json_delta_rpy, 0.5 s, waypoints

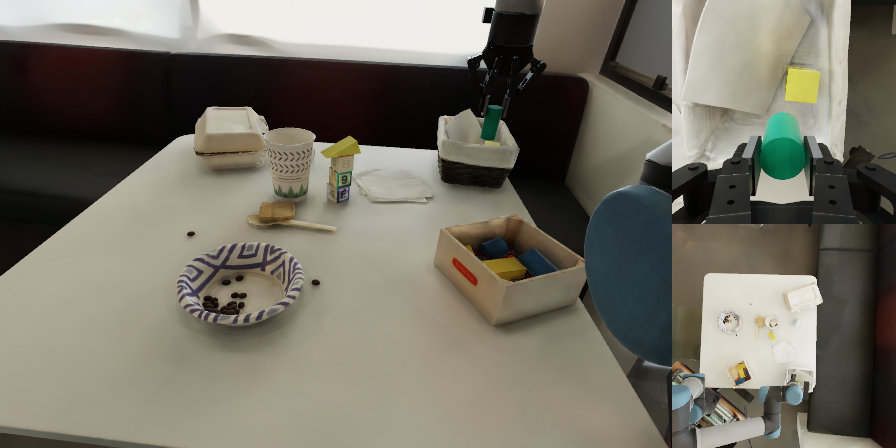R 384 -416 154, 0 -1 -100, -93 -37 0, 26. Camera 226 386 355, 45 -72 -52, -84 -54 3

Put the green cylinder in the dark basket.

{"arm": {"position": {"x": 1.1, "y": 3.8, "z": -30.6}, "rotation": {"roll": 0.4, "pitch": 0.2, "yaw": 0.0}, "grip": 0.00}}
